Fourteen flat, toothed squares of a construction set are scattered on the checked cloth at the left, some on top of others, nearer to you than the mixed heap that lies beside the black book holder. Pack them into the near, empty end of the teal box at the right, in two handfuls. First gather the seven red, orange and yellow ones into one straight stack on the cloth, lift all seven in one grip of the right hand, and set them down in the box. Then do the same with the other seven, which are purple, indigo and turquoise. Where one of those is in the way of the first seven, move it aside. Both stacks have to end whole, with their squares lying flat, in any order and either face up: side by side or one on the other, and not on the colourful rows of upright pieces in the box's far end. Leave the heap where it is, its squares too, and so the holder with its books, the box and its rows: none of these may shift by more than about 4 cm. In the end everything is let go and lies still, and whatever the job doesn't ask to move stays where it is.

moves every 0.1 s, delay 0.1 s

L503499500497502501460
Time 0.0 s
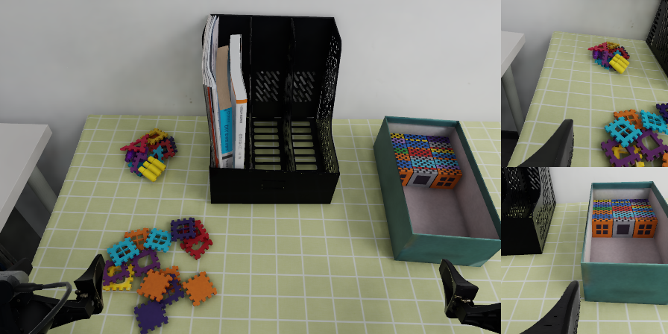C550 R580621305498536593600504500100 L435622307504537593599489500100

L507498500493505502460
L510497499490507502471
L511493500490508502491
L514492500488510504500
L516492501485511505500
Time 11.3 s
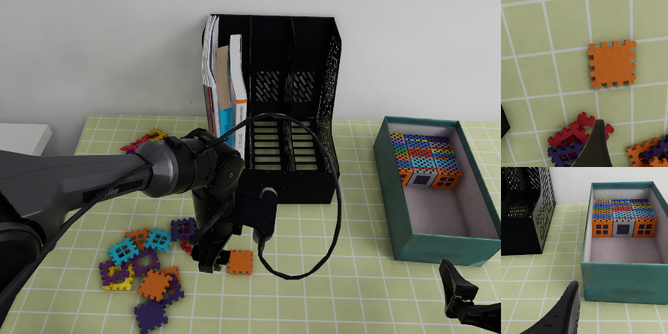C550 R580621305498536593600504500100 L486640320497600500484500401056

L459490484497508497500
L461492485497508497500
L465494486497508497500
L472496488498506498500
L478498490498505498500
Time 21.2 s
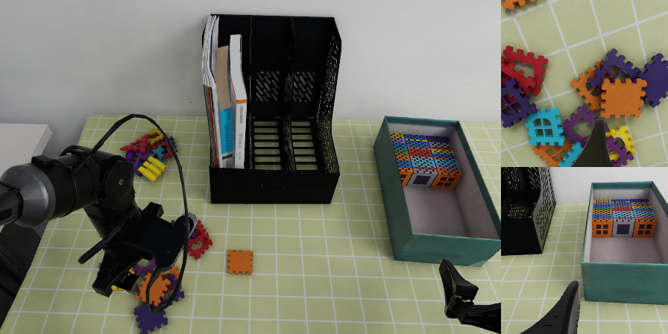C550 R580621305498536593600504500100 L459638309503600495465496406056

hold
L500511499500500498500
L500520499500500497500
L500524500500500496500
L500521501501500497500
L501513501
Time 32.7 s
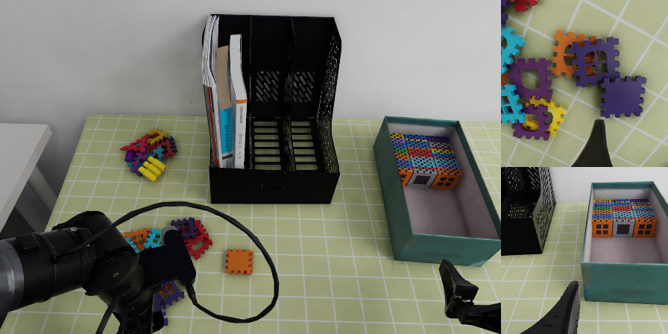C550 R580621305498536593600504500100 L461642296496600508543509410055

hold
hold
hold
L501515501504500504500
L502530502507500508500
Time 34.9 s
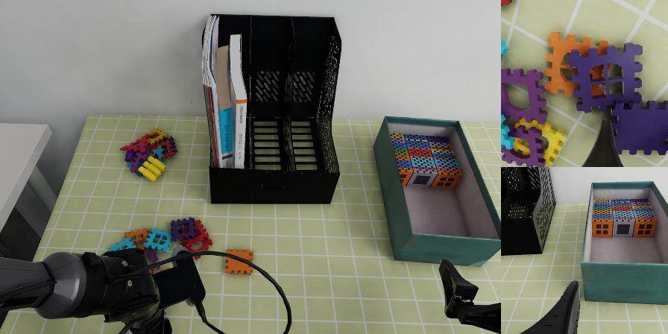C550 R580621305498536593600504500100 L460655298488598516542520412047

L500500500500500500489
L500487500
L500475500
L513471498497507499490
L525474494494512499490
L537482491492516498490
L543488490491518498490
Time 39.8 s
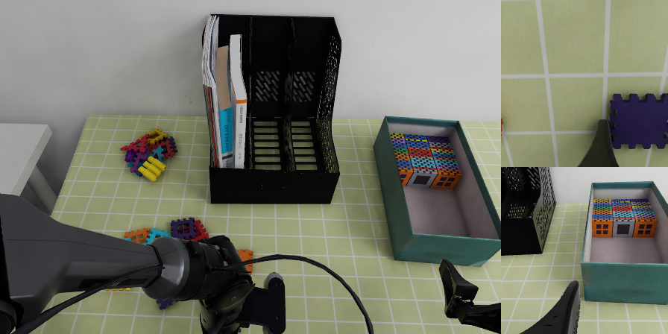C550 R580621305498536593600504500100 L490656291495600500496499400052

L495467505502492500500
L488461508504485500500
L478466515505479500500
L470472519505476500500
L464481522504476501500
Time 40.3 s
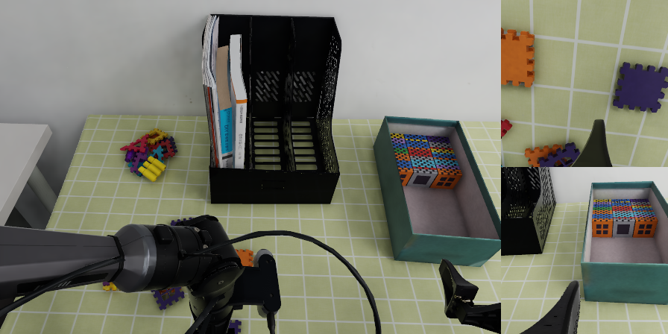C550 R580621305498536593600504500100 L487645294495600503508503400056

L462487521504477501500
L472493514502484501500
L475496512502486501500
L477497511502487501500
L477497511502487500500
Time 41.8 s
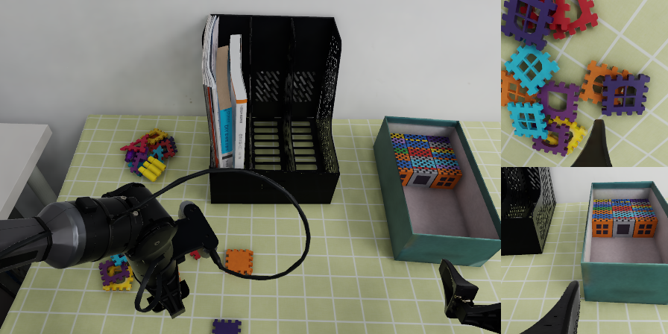C550 R580621305498536593600504500100 L466642306491599510553513416056

L500502501
hold
hold
L499515502503500501500
L499528503507500501500
L499532505506500501500
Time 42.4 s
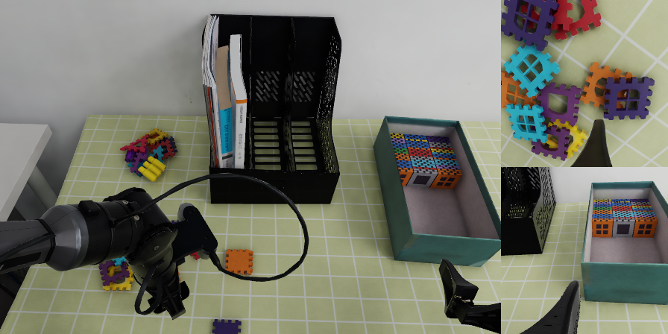C550 R580621305498536593600504500100 L466644307491599511553514417056

L501528506504501500500
L502518505
L502511503
L501506502
L501504501
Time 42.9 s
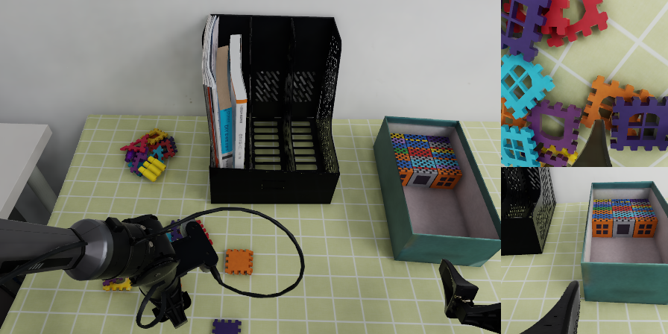C550 R580621305498536593600504500100 L466654308490598516552519417056

L501502500
hold
hold
hold
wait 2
L500500500500500500479
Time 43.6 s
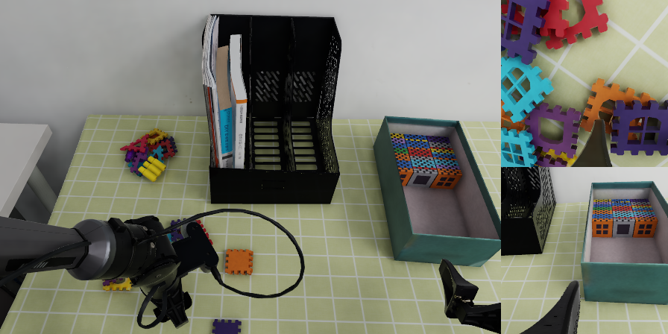C550 R580621305498536593600504500100 L466655308490598516553519417056

L500500500500500500479
L500500500500500500489
L500500500500500500489
L500500500500500500489
L500488500
L500475500
L510470494497507500490
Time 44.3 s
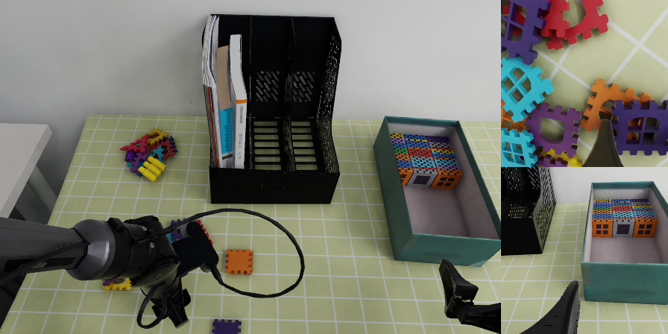C550 R580621305498536593600504500100 L466654309490598517552519417047

L520470486494515500490
L530478479492521500490
L535484475491523499490
L538490473491523499490
L536493474491522500490
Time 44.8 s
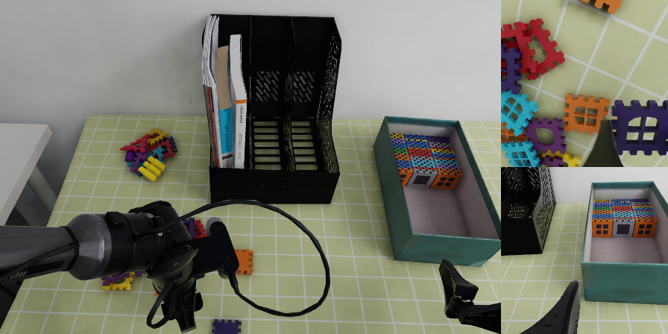C550 R580621305498536593600504500100 L473645304493599512535514407047

L525496480493515500490
L522498482493513500490
L520499484494512500490
L520499484494512500490
L518499485495511500490
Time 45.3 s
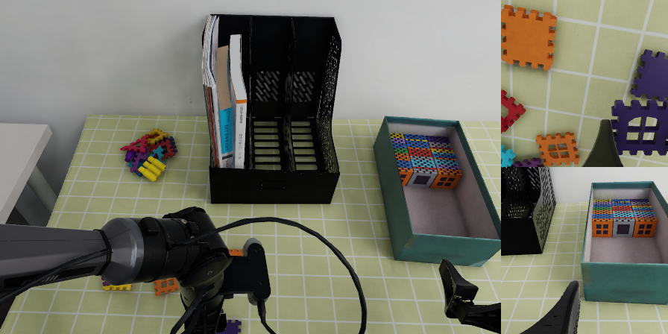C550 R580621305498536593600504500100 L484645297495600505513506401047

L512498489496507500490
L510499491496506500490
L509500492496505500490
L509501491496506500490
L508501492497505500490
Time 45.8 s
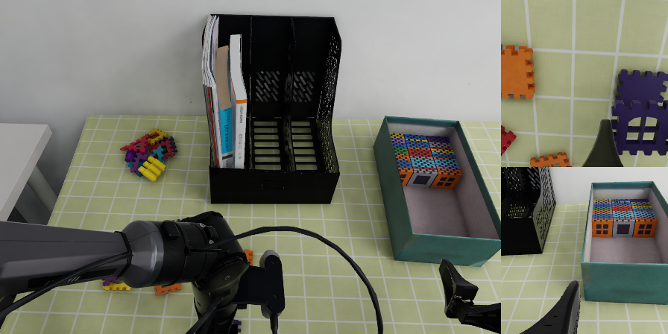C550 R580621305498536593600504500100 L489645294496600502502502400047

L506502493498504500490
L504504495
L504505497
L503503497
L503501497
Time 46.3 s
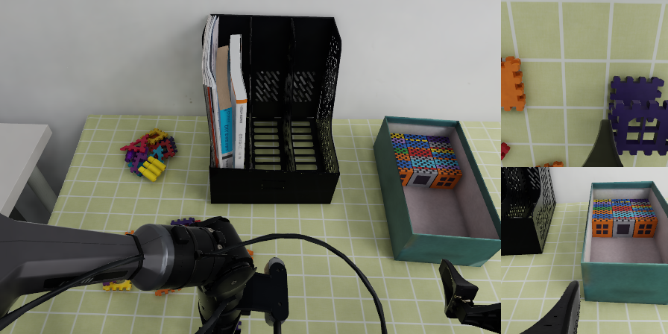C550 R580621305498536593600504500100 L490647293494600500498500400047

L502500497
L502500497
L502500497
L502500497
L501500498
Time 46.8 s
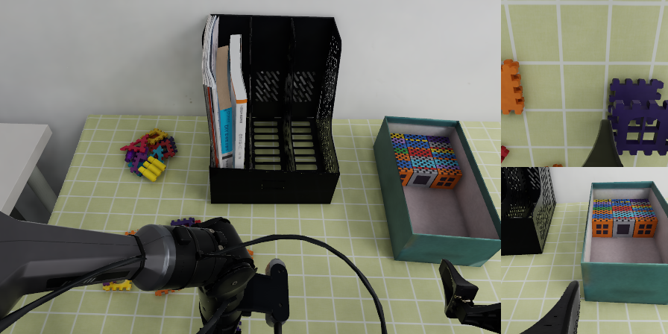C550 R580621305498536593600504500100 L490647292495600500498500400047

hold
hold
hold
L500509499
L499517498
L500520498
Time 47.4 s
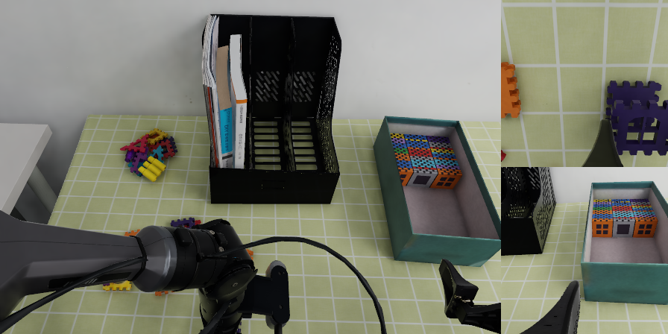C550 R580621305498536593600504500100 L491648292495600499497499400047

L500518499
L501511500
L501506501
L501503501500500500514
L500501500
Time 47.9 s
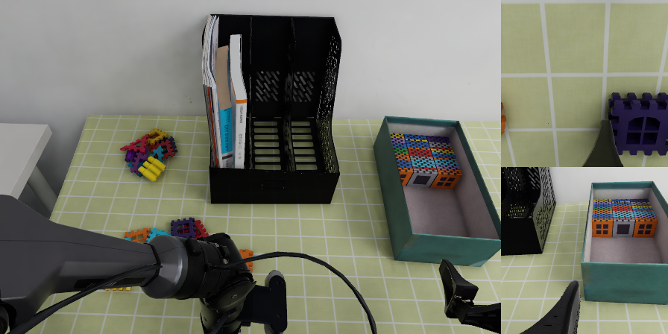C550 R580621305498536593600504500100 L490654291495600499497499400047

hold
L500500500500499500491
L500500500500499500491
L500500500500499500495
hold
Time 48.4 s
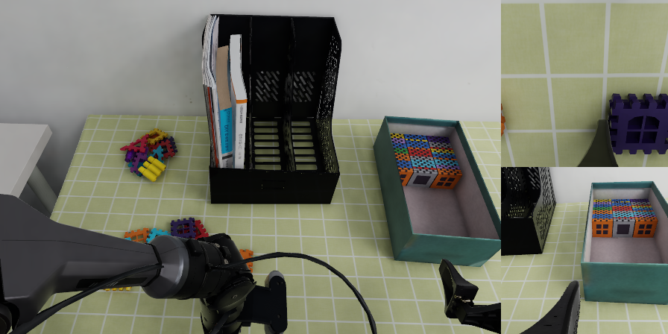C550 R580621305498536593600504500100 L490655291495600499497499400051

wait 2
L500489500500500500506
L500478500500500500506
L493469506499495500500
L485465512498491500500
L475470519498487500500
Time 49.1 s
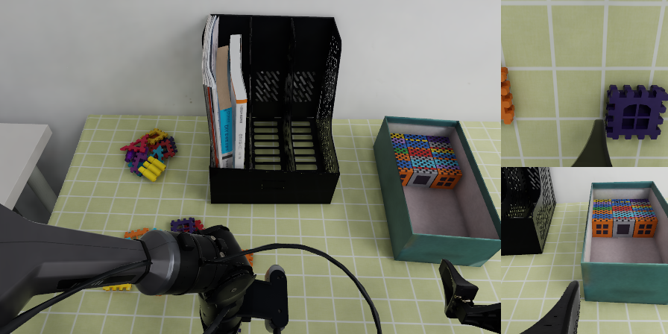C550 R580621305498536593600504500100 L490650291495600499498499400056

L469476523498487500500
L466482525498487500500
L464485525498487500500
L463488525497487500500
L462491524497488501500
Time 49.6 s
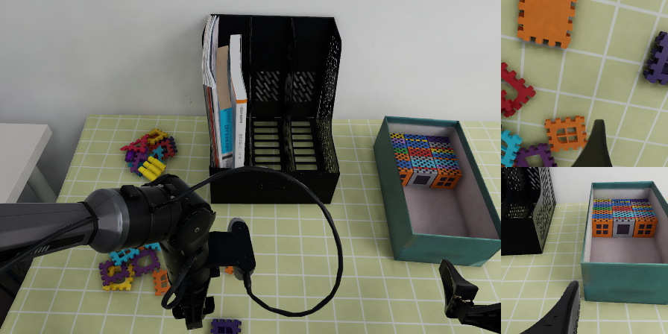C550 R580622305498536593600504500100 L478641302497600496520497402056

L462492524497488501500
L463492524498488500500
L464492526498487499500
L465493527498487499500
L464494526498488500500
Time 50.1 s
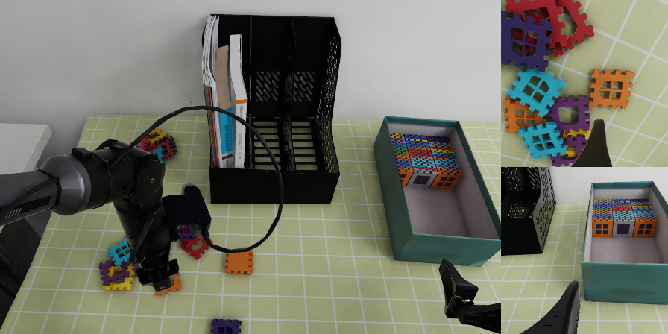C550 R580622305498536593600504500100 L464639313498600492539493408056

L464496525497488500500
L466498523497489500500
L470499520497490500500
L475499517497492500500
L484498510498495500500
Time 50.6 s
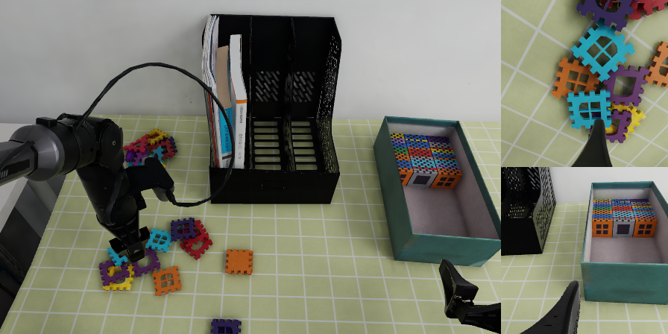C550 R580622305498536593600504500100 L452639322500599490553491416056

L487499508498496500500
L488500507498496500500
L487500507498496500500
L488500506498497500500
L490499505
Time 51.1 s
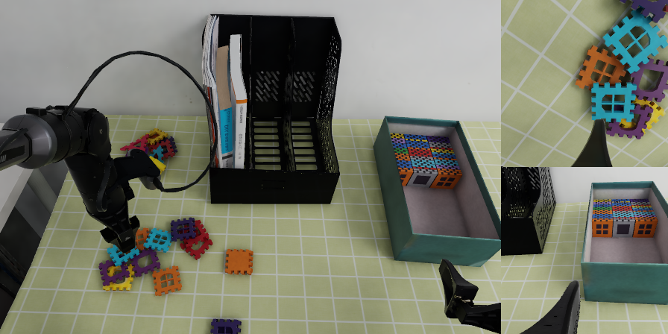C550 R580622305498536593600504500100 L446640327501599488560490421056

L492499504499498500500
L495501502
L496504501
L497505500
L497504501
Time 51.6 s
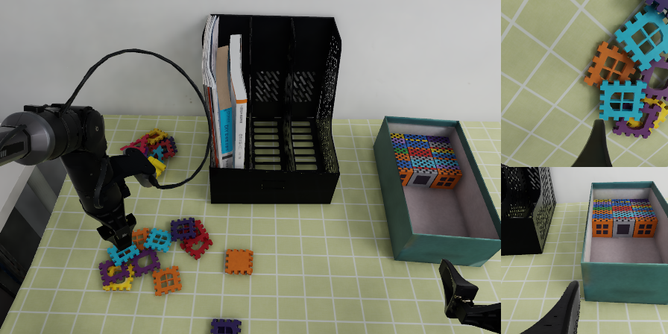C550 R580622305498536593600504500100 L444641328501599487562489422056

L497502500
L497501500
L497500500
L497500500
L498500500
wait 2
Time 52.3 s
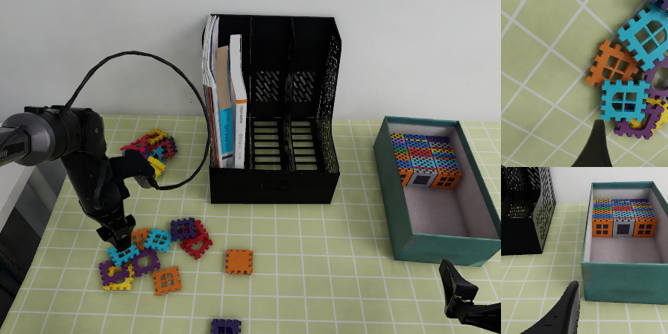C550 R580622305498536593600504500100 L444641328501599487562489422056

hold
hold
hold
L500514499497501499500
L499528498495501499500
L500532498496501499500
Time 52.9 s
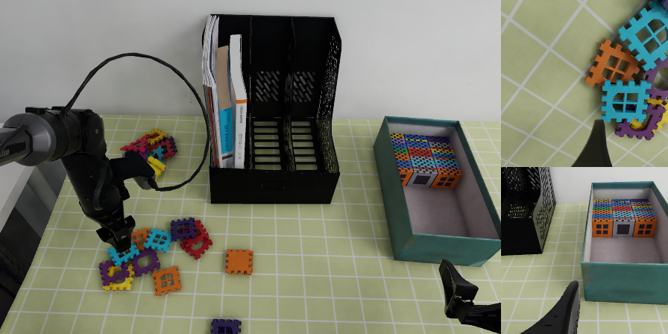C550 R580622305498536593600504500100 L444644328501599485561487422056

L501529498
L501519499
L501512500
L501506500
L501503500
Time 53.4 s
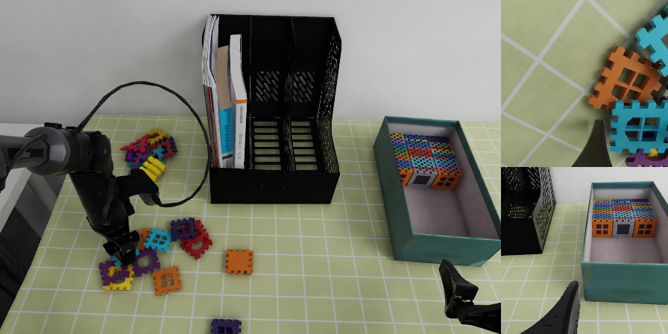C550 R580622305498536593600504500100 L444653327502598483561485422056

L501502500
hold
hold
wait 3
L501500500500500500479
L501500500500500500479
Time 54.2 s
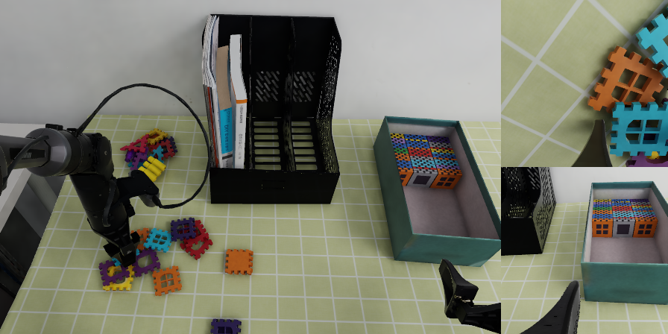C550 R580622305498536593600504500100 L444654327502598482561485422051

L500500500500500500489
L500500500500500500489
L500500500500500500489
L500487500
L500475500
L511471493501505500490
L521472485502509500490
L530479479503513500490
